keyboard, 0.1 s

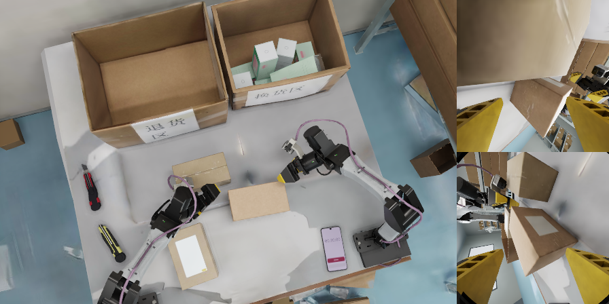R 196 1402 194, -78 52 -34, 38 83 40, 94. L -66 1440 114, 64 67 37, 51 -73 45, 94. Camera 1568, 0 98 19, 100 0 0

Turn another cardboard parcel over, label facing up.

R> d2 f4 s3 k4 e1 l1 L> d8 f2 w1 i1 q1
